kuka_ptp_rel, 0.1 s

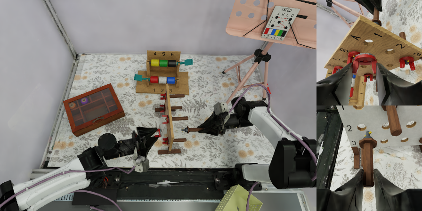R joints 2 78 46 -65 -77 -94, 184 -136 161, -6 97 -22, 100 5 -4, 15. L joints -55 31 10 16 20 58, 141 54 198, 26 -96 -6, -54 -9 -84, 37. Camera -125 44 896, 50 0 -87, 1 -100 1

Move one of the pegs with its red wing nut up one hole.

R: PTP_REL {A1 1.93, A2 -4.42, A3 -1.90, A4 8.14, A5 0.95, A6 7.85}
R: GRIP(0.1)
L: PTP_REL {A1 -0.86, A2 1.88, A3 0.30, A4 -0.15, A5 -0.32, A6 -0.22}
L: GRIP(20.9)
